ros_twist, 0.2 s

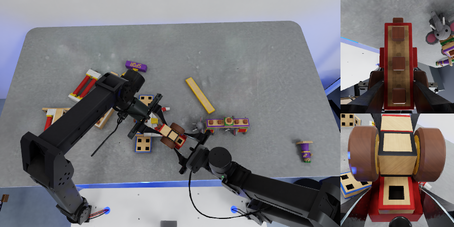R 227 -37 118, 62 73 -27, 78 -58 22, 52. L 257 18 162, -32 -67 -66, 79 -58 20, 31. Camera 5 -8 847, 41 0 -91, -1 -100 0

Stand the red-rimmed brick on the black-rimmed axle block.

right_twist: {linear: {x: 0.000, y: 0.000, z: 0.000}, angular: {x: 0.00, y: 0.00, z: 0.00}}
right_gripper: {position: 0.016}
left_twist: {linear: {x: 0.000, y: 0.004, z: 0.003}, angular: {x: 0.01, y: -0.03, z: -0.01}}
left_gripper: {position: 0.000}
